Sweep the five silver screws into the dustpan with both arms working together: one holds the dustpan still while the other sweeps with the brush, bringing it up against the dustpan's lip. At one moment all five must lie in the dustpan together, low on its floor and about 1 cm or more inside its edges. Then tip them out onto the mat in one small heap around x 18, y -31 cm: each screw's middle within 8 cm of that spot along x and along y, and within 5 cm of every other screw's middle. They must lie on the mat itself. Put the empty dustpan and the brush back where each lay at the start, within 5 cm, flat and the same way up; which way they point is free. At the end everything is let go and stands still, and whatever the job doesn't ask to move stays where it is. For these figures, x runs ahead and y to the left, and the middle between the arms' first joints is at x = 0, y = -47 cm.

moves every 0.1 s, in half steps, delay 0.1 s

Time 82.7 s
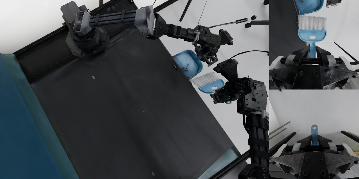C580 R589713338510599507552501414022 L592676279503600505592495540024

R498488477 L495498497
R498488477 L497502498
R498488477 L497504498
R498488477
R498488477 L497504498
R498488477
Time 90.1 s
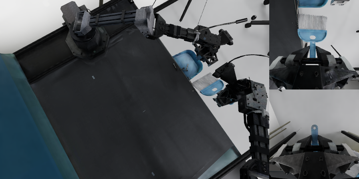C580 R589713338510599507552501414022 L597684279503600504583495555024

R497488479 L491494511
R498488477 L493490507502506501490
R497488479 L491488506502506501490
R498488477 L490484505503508499490
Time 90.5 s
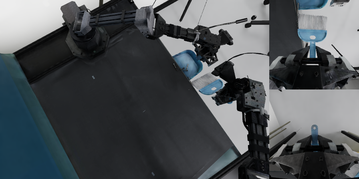C580 R589713338510599507552501414022 L596683279503600503585496553024

R497488479 L488480504503508499490
R497488479 L489476502503508499490
R497488479 L490474501503508499490
R497488479 L492478502504504500490
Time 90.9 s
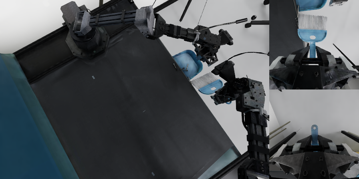C580 R589713338510599507552501414022 L595682279503600503588496548024

R498488477 L494486501
R497488479 L498488503
R498488477 L498490503
R497488479 L500488504
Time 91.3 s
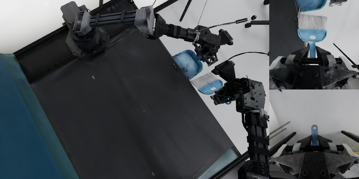C580 R589713338510599507552501414022 L594681279503600503588496547024

R498488477 L498490503
R497488479 L500492504
R497488479 L500494504
R497488479 L501496503
R497488479 L501496503
